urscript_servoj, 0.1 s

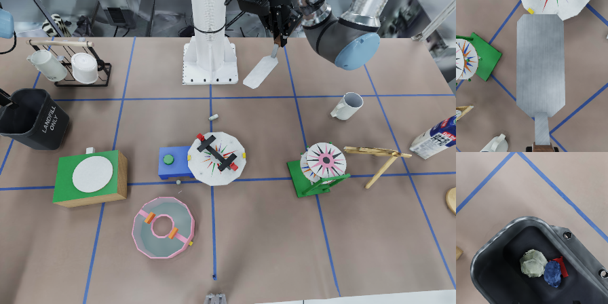R joints 71 -109 121 -84 131 72, 368 -652 216, 0 0 -100, -72 -70 0, 55. L joints -28 -147 -136 -15 -98 -21, 303 204 384, 10 30 -95, -71 -64 -28, 21. Camera 852 -1 823, -41 6 -91, 6 100 4
servoj([1.2359, -1.8972, 2.1158, -1.4710, 2.2858, 1.2555]) # right
rq_move(94) # right
servoj([-0.4897, -2.5648, -2.3756, -0.2672, -1.7019, -0.3584]) # left
rq_move(194) # left

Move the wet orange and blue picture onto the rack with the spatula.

rq_move(92) # right
servoj([-0.5234, -2.3527, -2.3610, -0.2989, -1.6589, -0.1518]) # left
rq_move(255) # left
